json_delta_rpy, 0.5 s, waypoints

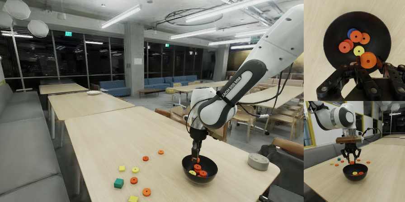R 488 -12 112, 0 -1 -100, -32 95 -1, 35. Camera 200 578 550, 69 -69 -24, -71 -71 1

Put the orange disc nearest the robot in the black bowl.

{"arm": {"position": {"x": -8.8, "y": -21.1, "z": -7.2}, "rotation": {"roll": 1.0, "pitch": 0.3, "yaw": 2.4}, "grip": 0.00}}
